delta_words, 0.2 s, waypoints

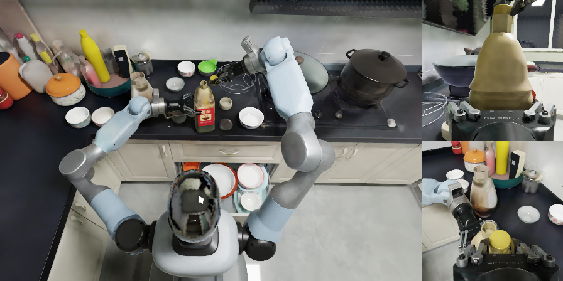R 30 663 747, -68 68 29, 40 0 92, 35. L -4 810 745, 98 8 17, 17 -1 -99, 87. Camera 980, 2 83 55, 100 -3 0

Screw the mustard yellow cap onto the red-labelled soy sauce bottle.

R left 12 up 11 near 1 ccw 2 close 35 L left 1 up 7 near 1 tipaway 1 tipright 1 close 40
